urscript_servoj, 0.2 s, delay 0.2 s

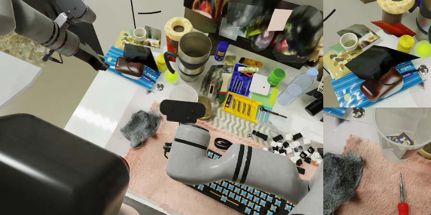R joints 56 89 -151 -114 -134 -78 258, 271 -105 65, 24 8 -97, 32 -95 0, 35. L joints -35 -76 106 109 119 83 -203, 388 191 174, 37 -20 -91, -48 -88 0, 21. Camera 89 -128 753, 37 17 -91, 40 -92 -1
servoj([0.9774, 1.5527, -2.6345, -1.9971, -2.3417, -1.3676, 4.4955]) # right
rq_move(116) # right
servoj([-0.6176, -1.3330, 1.8554, 1.8983, 2.0763, 1.4491, -3.5490]) # left
rq_move(171) # left

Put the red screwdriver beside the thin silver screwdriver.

servoj([0.9427, 1.5616, -2.6594, -1.9663, -2.3714, -1.3277, 4.4737]) # right
rq_move(114) # right
rq_move(174) # left
